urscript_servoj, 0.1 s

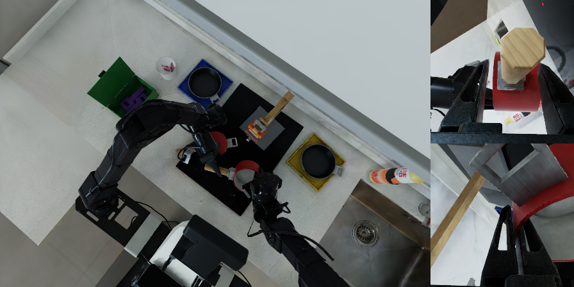R joints 48 104 -58 -11 -23 145, 344 -50 131, 55 29 -78, -81 43 -41, 4. L joints -22 123 -81 37 -62 -147, 282 56 105, -40 -85 -36, 53 11 -84, 44. Camera 235 47 900, 14 9 -99, 56 -83 0
servoj([0.8393, 1.8091, -1.0041, -0.1877, -0.3993, 2.5272]) # right
rq_move(245) # right
servoj([-0.3829, 2.1529, -1.4082, 0.6544, -1.0766, -2.5609]) # left
rq_move(145) # left

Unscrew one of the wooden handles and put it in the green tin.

rq_move(255) # right
servoj([-0.3918, 2.1484, -1.3906, 0.6307, -1.0669, -2.5773]) # left
rq_move(156) # left
